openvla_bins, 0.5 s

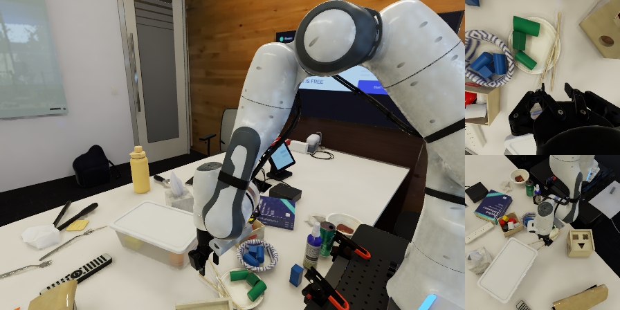R -73 350 710, -4 94 34, -67 23 -71, 56. Camera 642, 3 -94 -34

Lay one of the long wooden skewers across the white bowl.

129 128 128 127 128 129 162
